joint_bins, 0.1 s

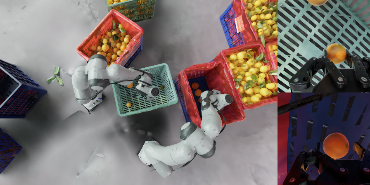R joints -11 38 4 -100 7 135 -84, 656 -453 35, -2 13 -99, -95 30 6, 81. L joints -30 25 -18 -125 30 132 14, 365 45 23, 5 32 -95, 99 10 8, 44. Camera 127 -99 1350, 13 12 -98, 66 -75 0

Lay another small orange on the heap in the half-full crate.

128 124 128 128 128 125 128 239 128 124 126 129 125 124 130 13
